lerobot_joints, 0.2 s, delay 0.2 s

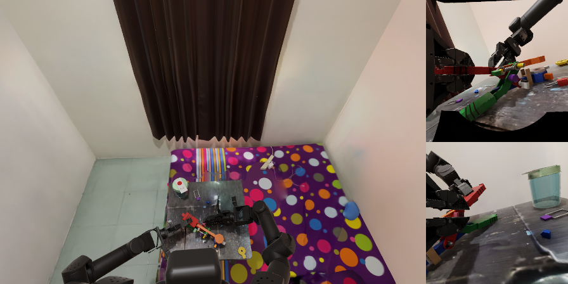R joints -43 -28 42 -47 -106 78 14, 423 -36 72, -3 94 -35, -22 -34 -91, 15. L joints -26 56 -68 -98 -67 -3 23, 419 58 100, 52 -84 -16, 18 30 -94, 16. Camera -40 -46 1335, 65 -2 -76, 0 -100 2
{"right_j1.pos": -43.2, "right_j2.pos": -28.1, "right_j3.pos": 42.2, "right_j4.pos": -46.7, "right_j5.pos": -106.2, "right_j6.pos": 77.9, "right_j7.pos": 13.8, "right_grip.pos": 14, "left_j1.pos": -26.0, "left_j2.pos": 56.0, "left_j3.pos": -67.6, "left_j4.pos": -98.4, "left_j5.pos": -66.8, "left_j6.pos": -3.1, "left_j7.pos": 22.7, "left_grip.pos": 15}

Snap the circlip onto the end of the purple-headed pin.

{"right_j1.pos": -44.2, "right_j2.pos": -28.8, "right_j3.pos": 46.5, "right_j4.pos": -45.9, "right_j5.pos": -105.6, "right_j6.pos": 76.2, "right_j7.pos": 17.5, "right_grip.pos": 0, "left_j1.pos": -26.0, "left_j2.pos": 56.0, "left_j3.pos": -67.6, "left_j4.pos": -98.4, "left_j5.pos": -66.8, "left_j6.pos": -3.1, "left_j7.pos": 22.7, "left_grip.pos": 0}
